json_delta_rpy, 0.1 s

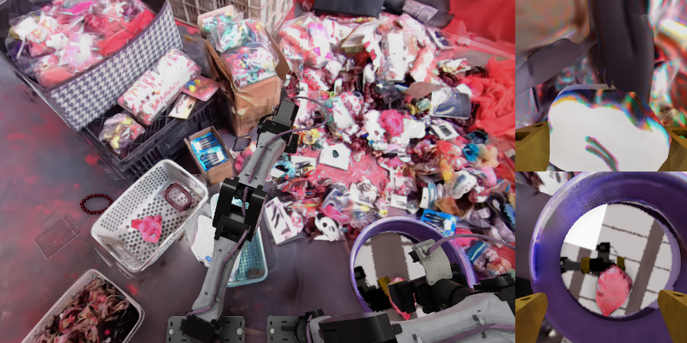R 111 -357 185, 35 11 -93, 29 -96 0, 94. L 562 -73 23, 43 -6 -90, -15 -99 0, 75. Camera 63 5 884, 41 -1 -91, 0 -100 1

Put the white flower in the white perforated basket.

{"left": {"grip": 0.67}}
